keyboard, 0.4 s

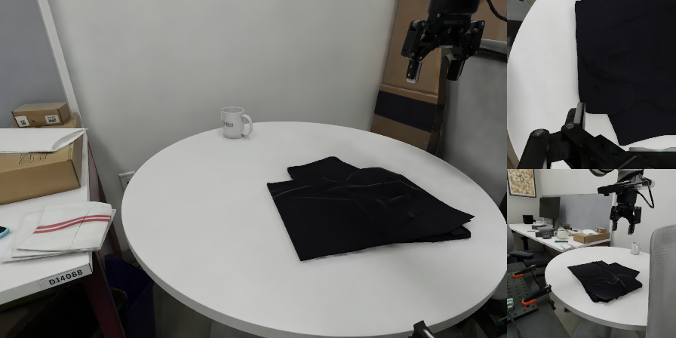R 343 105 562, 1 100 -1, -97 0 -23, 88. Camera 376, 0 46 89, 100 0 0

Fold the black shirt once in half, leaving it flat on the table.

-
